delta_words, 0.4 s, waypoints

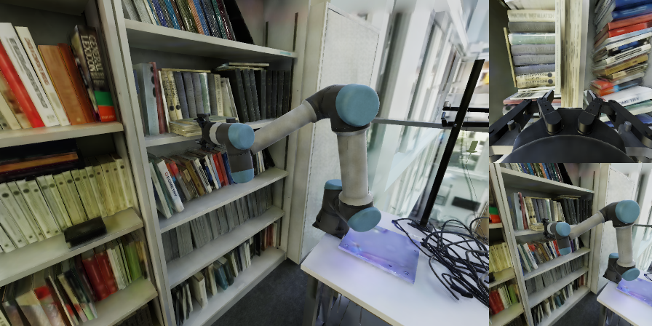R -189 161 812, -65 10 76, 7 100 -7, 72. Camera 624, 0 34 94, 100 0 0

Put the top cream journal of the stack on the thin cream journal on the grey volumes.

R right 22 up 14 away 7 tipaway 2 ccw 1 tipleft 2 close 10
